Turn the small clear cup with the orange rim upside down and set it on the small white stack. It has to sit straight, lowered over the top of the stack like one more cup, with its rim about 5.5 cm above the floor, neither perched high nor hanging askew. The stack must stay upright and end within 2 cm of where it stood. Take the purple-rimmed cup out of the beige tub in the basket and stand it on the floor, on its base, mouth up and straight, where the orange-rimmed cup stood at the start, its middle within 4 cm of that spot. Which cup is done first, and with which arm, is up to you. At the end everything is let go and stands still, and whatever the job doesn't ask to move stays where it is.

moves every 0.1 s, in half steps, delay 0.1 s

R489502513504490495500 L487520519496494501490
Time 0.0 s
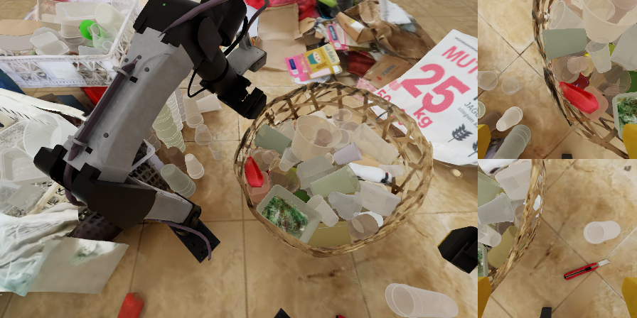C559 R599589253533588533573498432094 L500589342532588535574500432094

R477502526509480491500 L475542537492488503490
R460500543514466482500 L461570565486480505495
R443490558523452477500 L452588581483476504500
R432490563526446474500 L447598587481474504500
R429492566524444475500 L446598586480476502500
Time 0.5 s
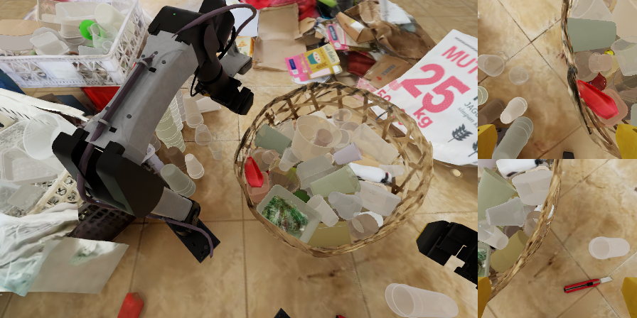C559 R593592261534582547585495447094 L491604355522593531584498446085

R428496564523442477500 L447598584480476502500
R429496566523442477500 L450598585480476502500
R431496564523442477500 L453606578481474504500
R428496564524442475500 L455612574481470504500
R427496562524442475500 L458622562479466505500
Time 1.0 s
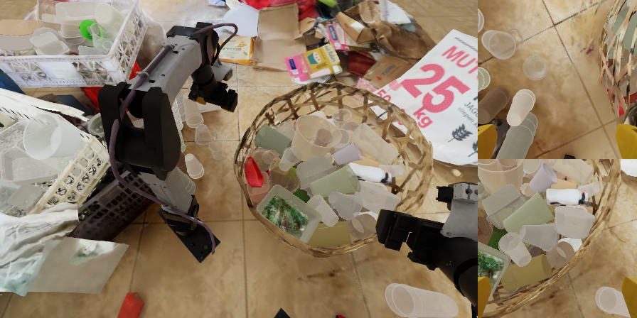C559 R581593275526568569597485479094 L480627372514597520593494463085

R425496561523440477500 L460630553479462508500
R424496559521440475500 L466640539477460509500
R424496559523440474500 L471644528477460509500
R421496559523440474500 L478646513477458509500
R423494557524440475500 L483646504478458511500
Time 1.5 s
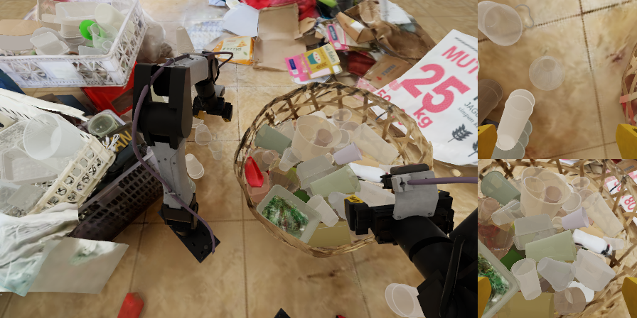C559 R569595288508554584595470511094 L475656380506600506599495486085

R430496550519446479500 L487628499480462510500
R440504543514454482500 L492608499484466509500
R457502526511468487500 L494562502492478506500
R472498513507480493500 L495528503498486504500
R482492506505488497500 L496508505502492503500
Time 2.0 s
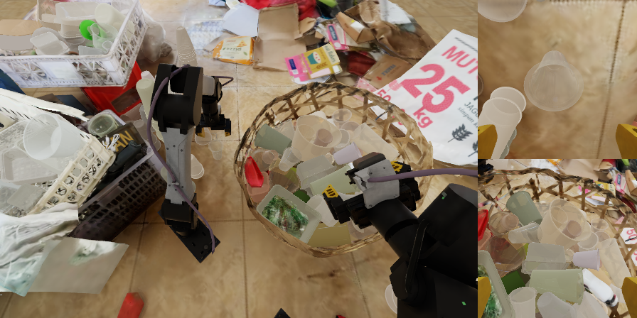C559 R561596295493546588587459529094 L474675379502600495600498503085

R485492503504490499500 L497504507502494503500
R486492505504492499500 L496504505
R488490504504492499500 L498504504
R491492504504494499500 L498504504
R489492505504494499500 L498504504
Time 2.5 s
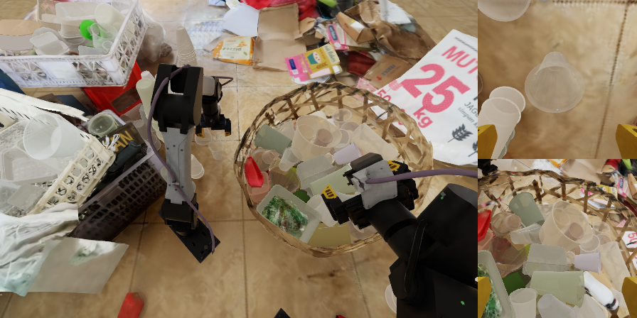C559 R560596295491546588586458531094 L474675379501600496600499505085

R491492504504494499500 L498504504
R491492504504494499500 L498504504
R491492504504494499500 L498504504
R491492504504494499500 L498504504
R491492504504494499500 L500504503
R490494503
R492496503
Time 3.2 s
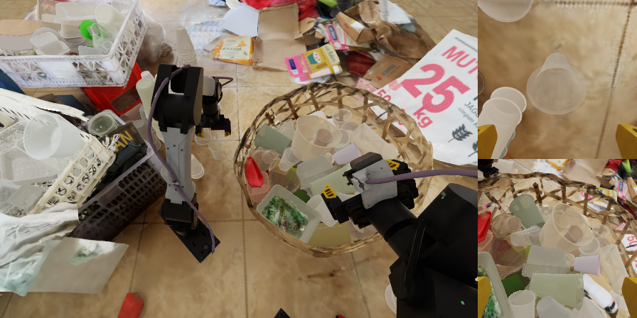C559 R560595296490545589585458531094 L473676379501600496600500506085

R496498501
hold
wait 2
L502520499
L500540497
L500568486
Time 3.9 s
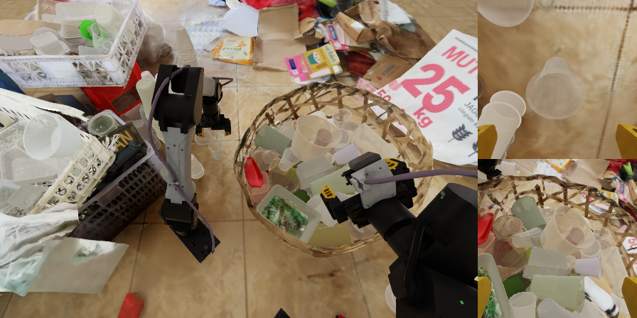C559 R559595296489545589585457532094 L473678382501600499600499506084

L497586472493502500500
L497582472493500500500
L498568477493500500500
L498548484
L499534488
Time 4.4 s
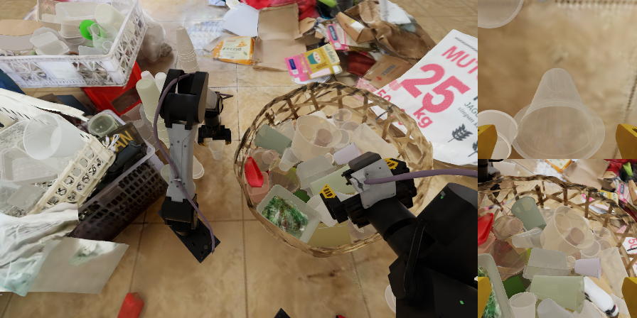C559 R559595296489545589585457532094 L473692380501600498600500506084

L499520488
L499510488
L500506490
L500504490
L500504490
L500504490
L500504490
L500504490
L500504490
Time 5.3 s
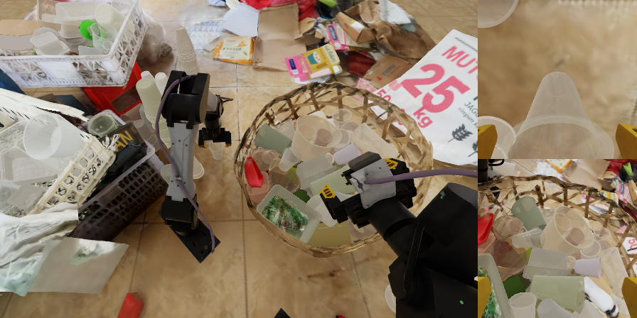C559 R559595296489545589585457532094 L473695379501600497600500506084

L501502494
hold
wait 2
L502500499500502500495
L502500499500502500495
L502500499500502500492
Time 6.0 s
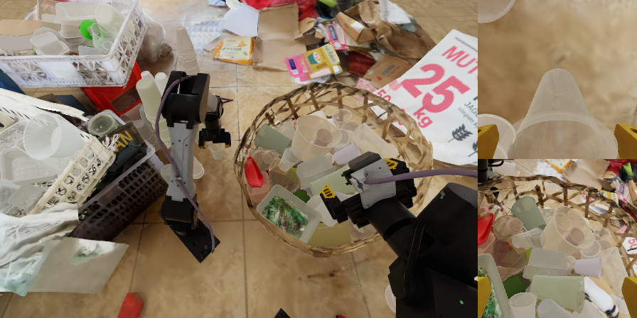C559 R559595296489545589585457532094 L473696378500600496600500506081

L502500499500500500492
L502500499500500500492
L502500499500502500492
L502500499500502500492
L502500499500500500492
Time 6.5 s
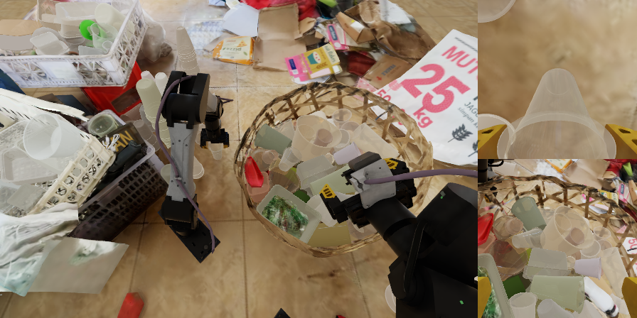C559 R559595296489545589585457532094 L473696378500600496600500506066

L502500499500500500492
L500500500500500500495
L502500499500502500495
L502500499500502500506
hold
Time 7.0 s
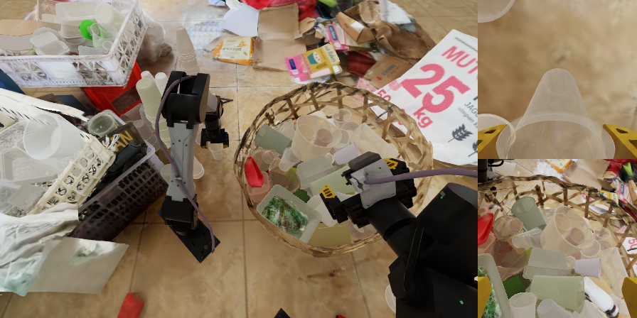C559 R559595296489545589585457532094 L473696378500600496600500506064

R486502515503492498500 L500468500
R470504531507484493500 L500438500
R450514550509472489500 L501388504504496495500
R438526561507466485500 L505340524513492488500
R433528568507462483500 L509312540525478470500
R431526569510460480500 L511308546531462453500
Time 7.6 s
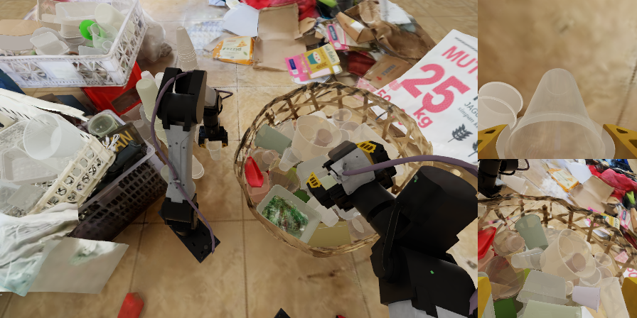C559 R549596307475538589574448543094 L473680374503600491600498508064

R432516570515460480500 L510312542530452439500
R431506572516458478500 L515314531528448433500
R430494574519458479500 L527316520528448429500
R430486574524456478500 L535316507526448427500
R430486574524456478500 L542326483523450425500
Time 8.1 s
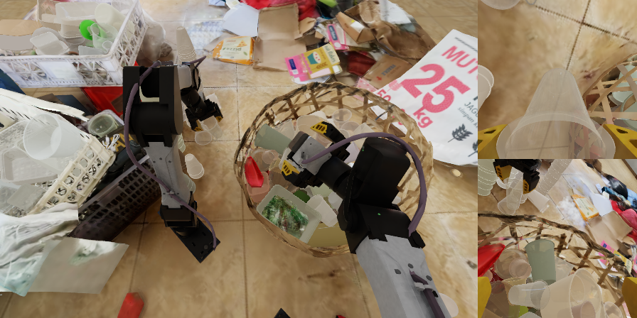C559 R536602320457536583554437555094 L473652378533594512587465534064

R429490576524456478500 L545338460518450426500
R429490576524456478500 L553348443517450424500
R429490576525454477500 L557352435517450424500
R427492574525454477500 L561358417513450422500
R428496571524454478500 L562366404510452421500
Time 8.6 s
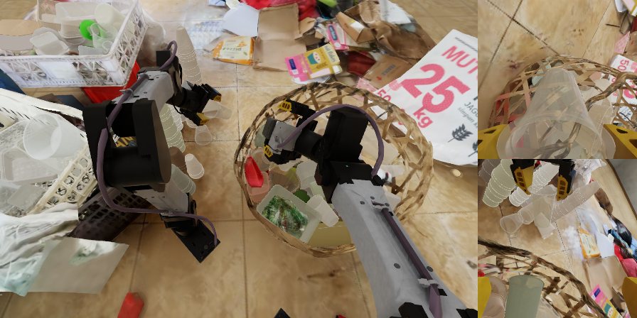C559 R520603337436533570525423559094 L482623368560566545546426549064

R438498561522460482500 L557388408503458429500
R447498553520466483500 L551408417498466435500
R469494532515478490500 L536446447492480454500
R484492516511486495500 L518474470488488469500
R497492507506494498500 L509488489491496484500
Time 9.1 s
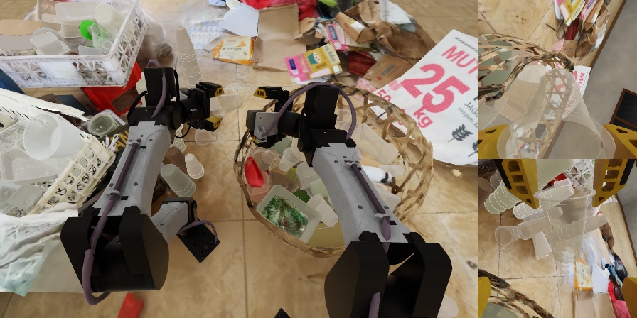C559 R510604346427533560507417555094 L489608356565543563510414550064

R500494507 L506490491497500490500
R500496507 L507486493501502494500
R501496509 L509486491502504496500
R501496509 L507486493505504497500
R501496509 L507486493505504497500
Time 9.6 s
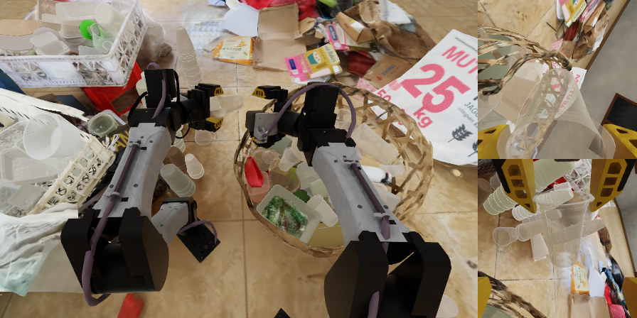C559 R510604346426532559506416553094 L489608356565543563504416554064

R501496509 L507486493505504497500
R501496509 L507486490503504498500
R502498506 L507486490503504498500
R502502503 L507486490505504497500
R501504502 L506486491505504497500
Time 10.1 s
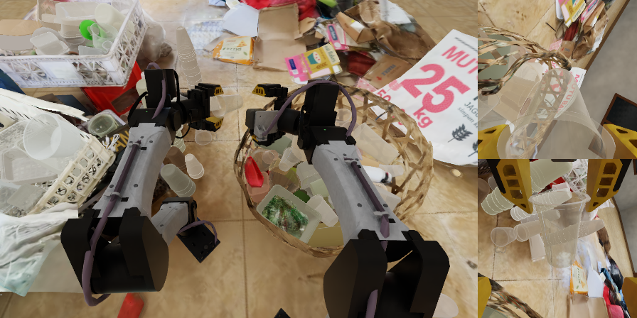C559 R510603347426532559506415553094 L489608356565543563504416554064

L507486490504504499500
L507486490506504498500
L506484491506504498500
L506486491506504498500
L506484491506504498500
L506484491506504498500
L506484491506504498500
L506484491506504498500
L506484491506504498500
L507486493504504499500
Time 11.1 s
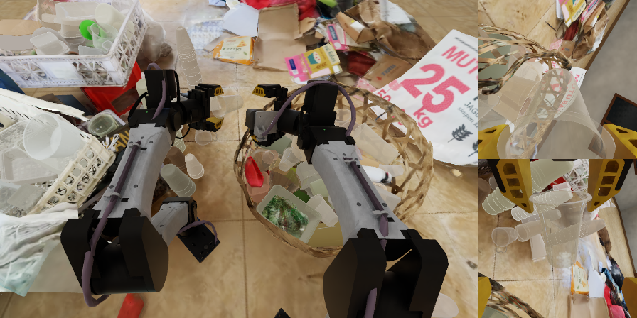C559 R510603347426532559506416553094 L489608355565543563504416553064

L505490494
L505494497
L503494498
L503494498
R480504514500496500500 L503494498
R461508528501494502500 L503494498
R434518542503492500500 L503494498
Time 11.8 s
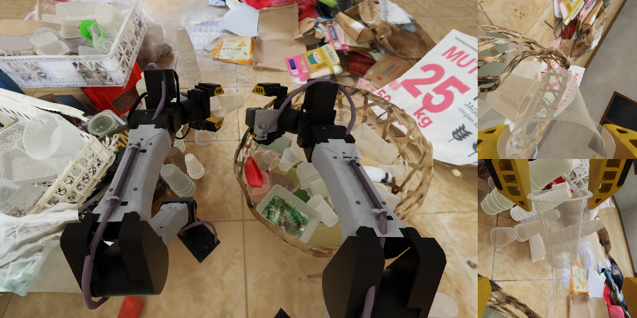C559 R509603349425532559505415553094 L490607355566542563504415553064

R413524547501490502500 L503494498
R419522545 L502494499
R435520544 L502494499
R458512535 L500494500
R472506530500508500500 L500494500
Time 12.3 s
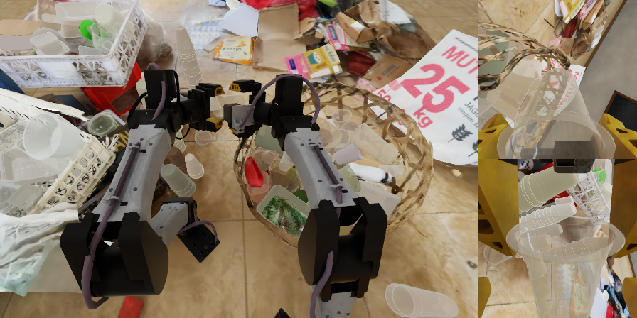C559 R493609358421531552502415553094 L490607355566542562504415553064

R485502520500508500500 L500494500
R493500515502506499500 L500494500
R497500510 L500494500
R497500507 L500494500
R497502507 L500494500
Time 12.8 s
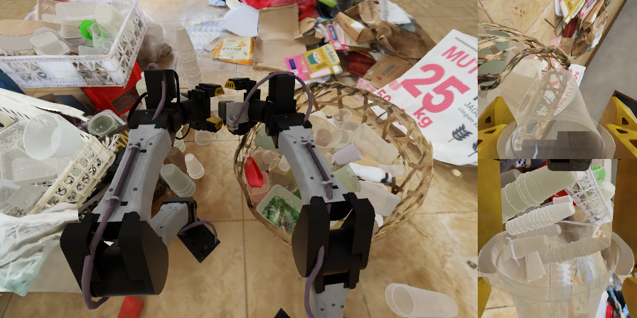C559 R491609359421531553502415552094 L490607355566542562504415553064

R497502507 L500494500
R497502507 L500494500
R499502506 L501496502
R496504505 L500496503
R498502504 L500496503
R497502502 L500496503
R497502502 L500496503
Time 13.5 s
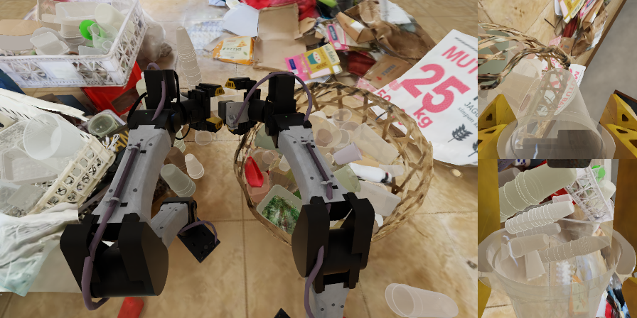C559 R492609360422531554502415552094 L490607354566542562505415552064

R497502502 L500496503
R497502502 L500496503
R497502502 L500496503
R497502502
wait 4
R498502501500502500494
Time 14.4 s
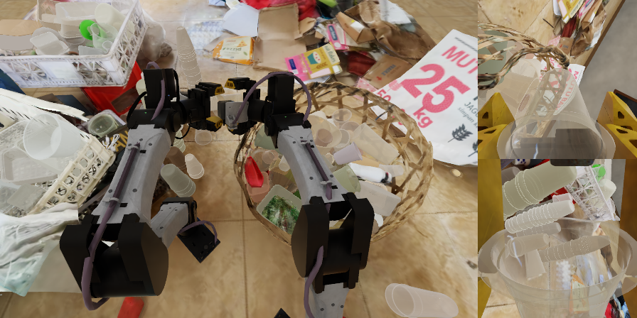C559 R491609360422531555503415552094 L490606355566541562505415552064

R498502501498502501494
R500504500498502501488
R502504499498500501488
R502506499497500500488
R502508499497500500488
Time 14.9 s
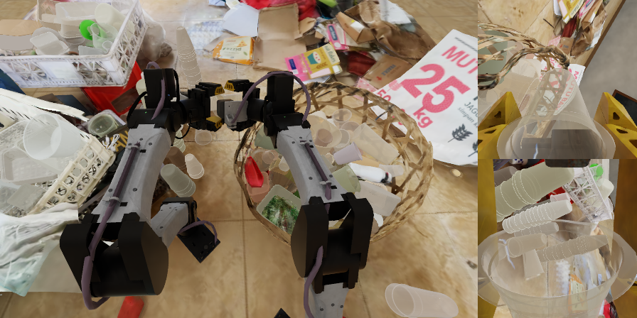C559 R491608360423530555503414552077 L490606355566542562505415552064

R502506499497500500488
R502506499497500500488
R502506499497500500488
R502506499497500500488
R502506499497500500488
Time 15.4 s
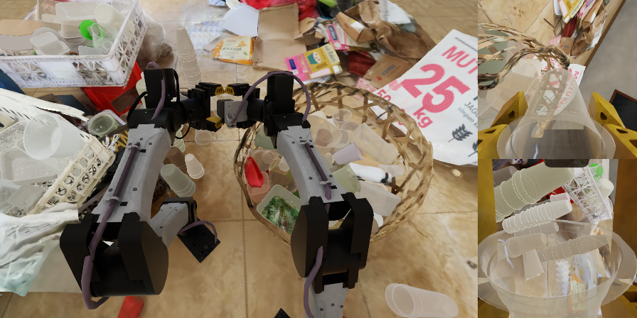C559 R491608360423530556503414552058 L490606355566542562505415552064

R502506499499500498494
R502506499499500498494
R502506499500500500494
R502506499500500500504
R500506497
R500506497
R500506497
R500506497
R500506497
R500506497
R500508497
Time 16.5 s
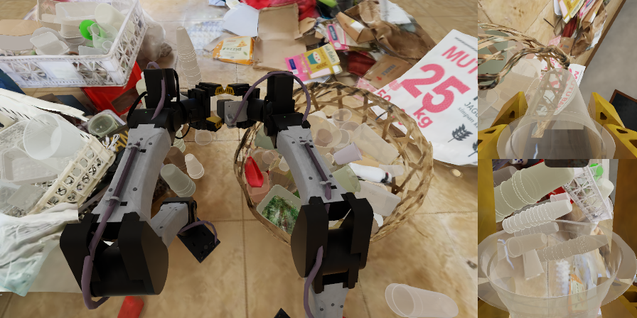C559 R491608361423530556504414552058 L490606355566542562505415552064

R500506497
R500506497
R500506497
R500506497
R500506497
R502506496
R502506496
R500506497
R502506496
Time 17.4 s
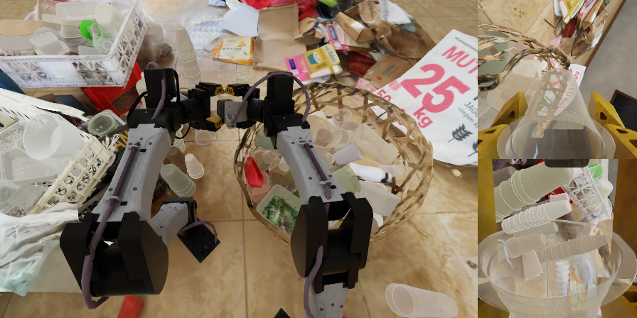C559 R491609361422530556504414551058 L490607355566542562505415552064

R502506496
R500506497
R502506496
R502506496
R502506496
R502506496
R502506496
R502506496498500497506 L502500499500500497526
R500506497 L502500499500500497526
R502498499 L500502497500500500513
R501492502 L499508498
R500492500 L499510498
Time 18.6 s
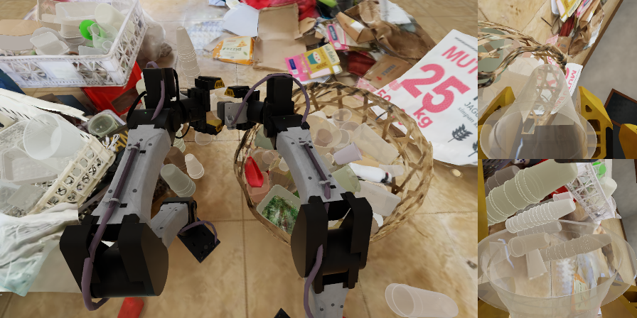C559 R491610360423531555504415553058 L490605355567540563503414552089

R500490500 L499510498
R501490502 L475494476501498504500
R500490500 L452476453501496504500
R500490500477510519500 L438456441509496506500
R500490500448520537500 L440442440519500509500
R500490500415532560500 L467462460517506510500
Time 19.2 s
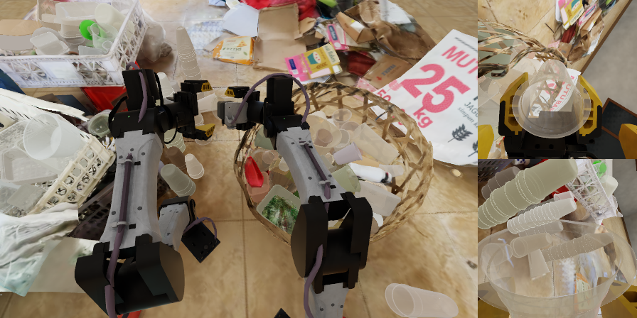C559 R491611360423532555508419558058 L482601347563543565497418557089

R501488502394540576500 L490480483517512510500
R501488502380546586500 L502496496513512508500
R501488502373550591500 L500504497506508505500
R500486503368550594500 L499508498502504503500
R501488502367552595500 L500508500
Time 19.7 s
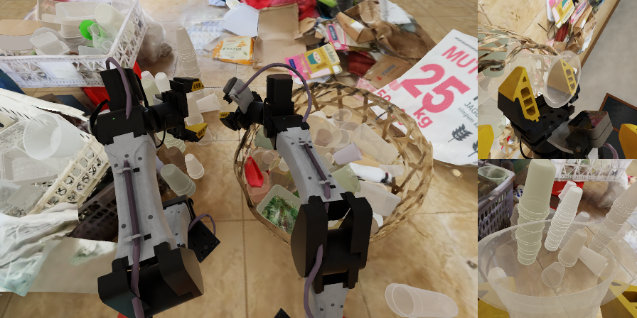C559 R491611360423533555555491583058 L479596343563539567501413550089

R500486503367552595500 L498510501
R500486503367552595500 L498512501
R502486503368552594500 L498512501
R502486503368552594500 L498512501
R501486504368552594500 L498512501
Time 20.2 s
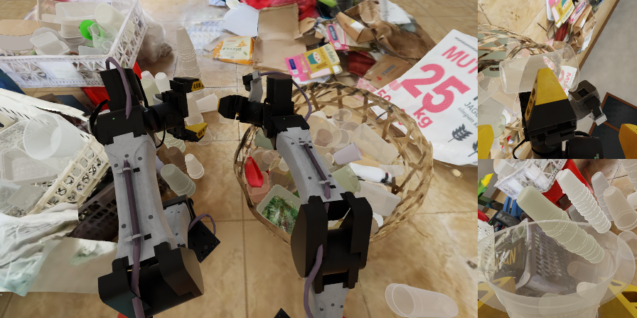C559 R491611360423534554558571539058 L479596343563539567501413550089

R501486504368552594500 L498512501
R502486503378548590500 L498510501
R501486504386546584500 L498510501
R502488503421532559500 L497510500
R502488503454518535500 L499510498
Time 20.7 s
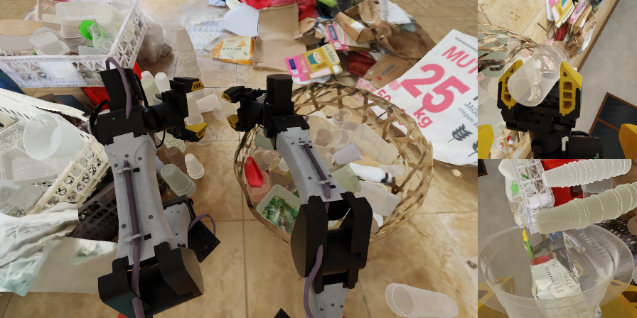C559 R491611360422534553507588454058 L479596343563539567501413550089

R502488503478508518500 L499510498
R502486503491504509500 L498510501
R501486504 L498510501
R501486504 L498510501
R502486503 L499510498
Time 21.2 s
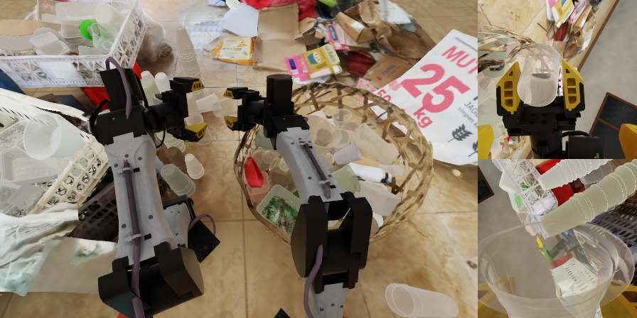C559 R491611360422534553499584445058 L479596343563539567501413550089

R502486503 L499510498
R502486503 L498510501
R501486504 L498510501
R501486504 L498510501
R502486503 L499510498
R501486504 L499510498
R501486504 L498510501
R501486504 L498510501
R502486503 L498510501
R501486504 L499510498
R501486504 L499510498
R501486504 L498510501
R501486504 L498510501
R501486504 L498510501
R501486504 L499510498
R501488504 L499510498
R501492502 L498510501
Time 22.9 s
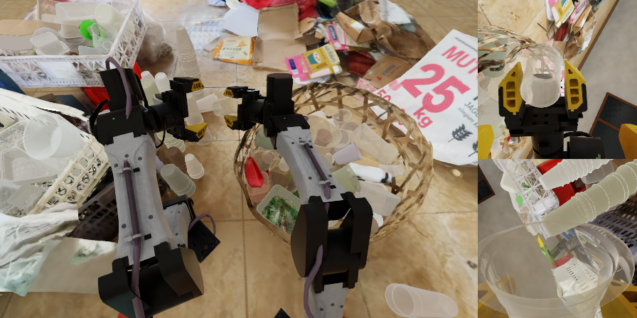C559 R491610361422533553499584446058 L479596343563539567501413550089

L498510501
L498510501
L499510498
L512522516498504504500
L521534529496506505500
L523548533491502504500
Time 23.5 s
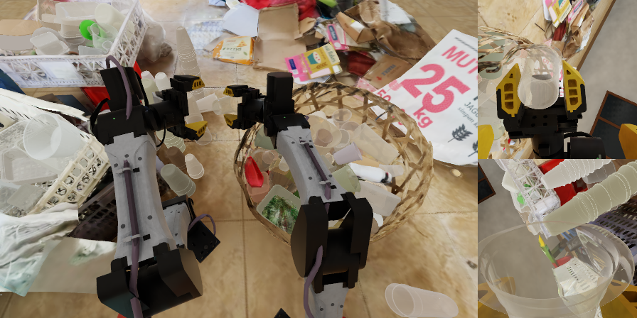C559 R491610361422533553499584446058 L481594345565536567505410544089

L509560523481496501500
L505558521481492501500
L508550521487494502500
L510550520487494502500
L506552518484494502500
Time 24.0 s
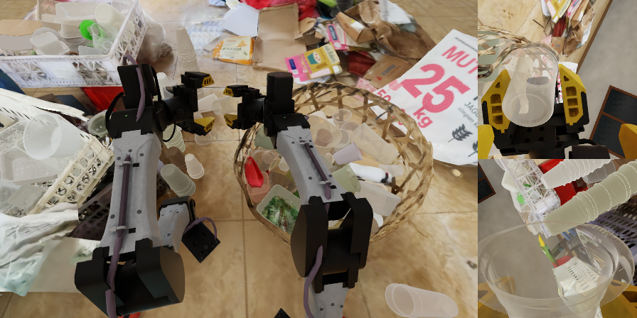C559 R491609361422533553499584446058 L485597349566537565505411545089

L504550517487494502500
L503548515488494504500
L505548514488494504500
L503548515488494504500
L501544512490494503500
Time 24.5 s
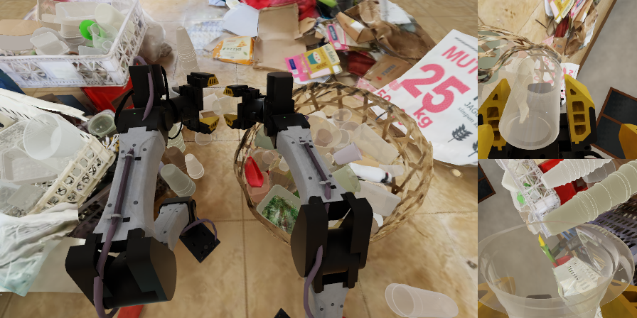C559 R491609360422533553499584446058 L487600352566538565504412547089

L497544507488494504500
L495540503488496504500
L495538503491496504500
L497536502491496504500
L496536501491496504500
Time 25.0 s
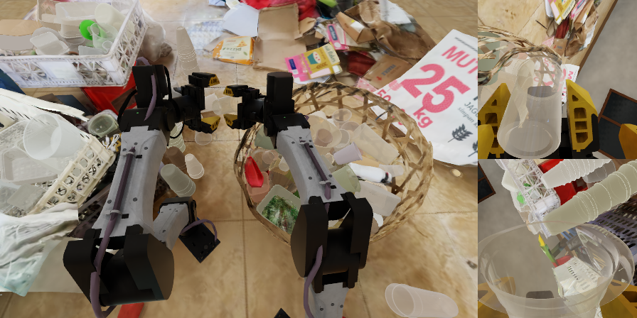C559 R491609361422533553499584446058 L487601353565539565503413549089

L496536501491496504500
L496536501491496504500
L496536501491496504500
L496536501491498504500
L496536501491498504500
L497534500491498504500
L497534500491498504500
L497534500492498503500
L497534500491498504500
L497534500491498504500
L496534501492498503500
L496534501491498504500
L497534500491498504500
L497534500491498504500
L497534500492498503500
L497534500493498505500
L497534500491498504500
L497534500491498504500
L497534500492498503500
L497534500492498503500
L497534500491498504500
L497534500491498504500
L497534500492498503500
L497534500492498503500
L497534500491498504500
L497534500491498504500
L497534500492498503500
L497534500492498503500
L497534500491498504500
L497534500491498504500
L497534500492498503500
L497534500492498503500
L497534500491498504500
L497534500491498504500
L497534500492498503500
L497534500492498503500
L497534500491498504500
L497534500491498504500
L497534500492498503500
L497534500492498503500
L497534500491498504500
L497534500491498504500
L497534500492498503500
L497534500492498503500
L497534500491498504500
L497534500491498504500
L497534500492498503500
L497534500493498505500
L497534500491498504500
L497534500491498504500
L497534500492498503500
L497534500492498503500
L497534500491498504500
L497534500491498504500
L497534500492498503500
L497534500492498503500
L497534500491498504500
L497534500491498504500
L497534500492498503500
L497534500492498503500
L497534500491498504500
L497534500491498504500
L497534500492498503500
L497534500492498503500
L497534500491498504500
L497534500491498504500
L497534500492498503500
L497534500492498503500
L497534500491498504500
L497534500491498504500
L497534500492498503500
L497534500492498503500
L497534500491498504500
L497534500491498504500
L500538500492496506500
L504542499490496507500
L508548497490494507500
L506548498490492507500
L503544498490492507500
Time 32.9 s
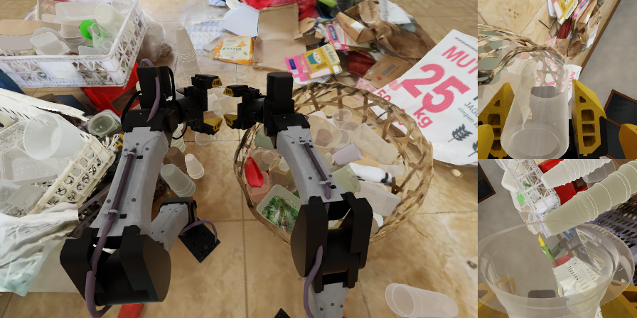C559 R491609361422533553499584446058 L489603353565540564504413550089

L497540500490492507500
L494536502492494506500
L493534500493494505500
L494534499493496505500
L494534499493496505500
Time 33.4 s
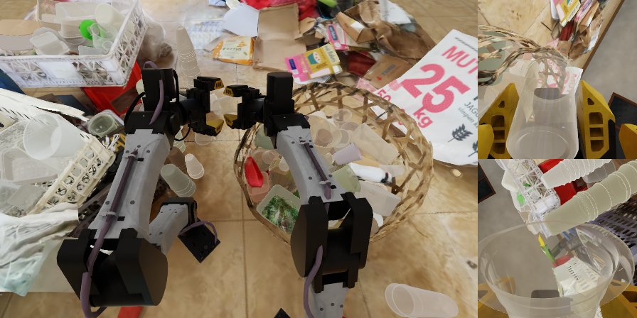C559 R491609361422533553499584446058 L490604353564541565504414551089

L494532499493496505500
L494532499493496505500
L494532499493496505500
L494532499495496506500
L494532499495496506500
L497526500496496505500
L497520500
L497520500
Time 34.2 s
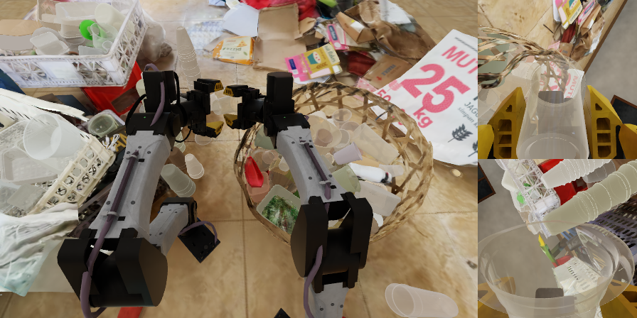C559 R491609361422533553499584446058 L489606353563542565504415552089

L497520500
L497520500
L497518500
L497518500
L497518500
L497518500
L497518500
L499516498
L500510500
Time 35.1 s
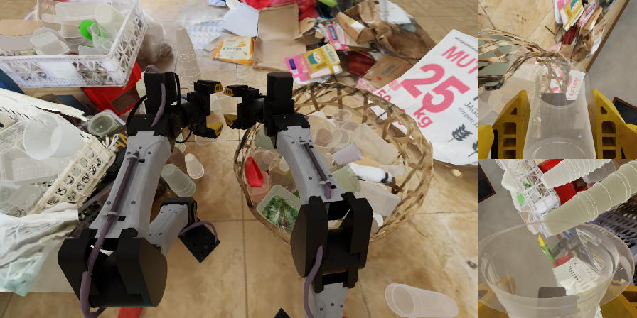C559 R491609361422533553499584446058 L489607353562544565504415553089

L500504500
hold
hold
L503498500500502500494
L503492500500502500494
L503492500500502500488
